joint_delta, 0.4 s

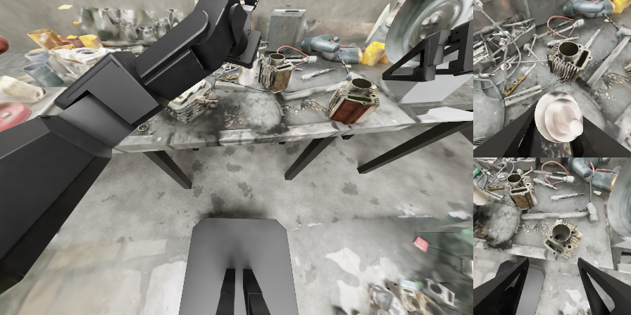R joints -73 77 59 -124 -87 -31 67, 520 -327 183, 62 17 -77, 26 -97 0, 79. L joints 67 -18 -61 96 52 35 -72, 667 0 130, 62 -36 -70, -50 -87 1, 39. Torso joints 100. Base. Camera 215 24 333, 50 1 -87, 2 -100 1

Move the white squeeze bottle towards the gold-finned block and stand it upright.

R500500500500500500500501 L500545455529492538493492 B500500500
